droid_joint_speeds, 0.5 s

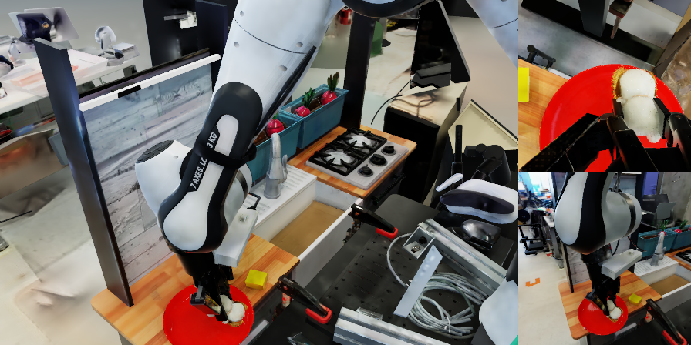R joints 20 46 3 -115 -1 142 -3, 449 198 77, -29 -10 -95, -45 89 5, 33. Camera 44 567 752, 54 -63 -56, -76 -65 0

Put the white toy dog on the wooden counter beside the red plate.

[0.00, 0.01, -0.03, 0.01, -0.06, 0.02, -0.08, 1.00]
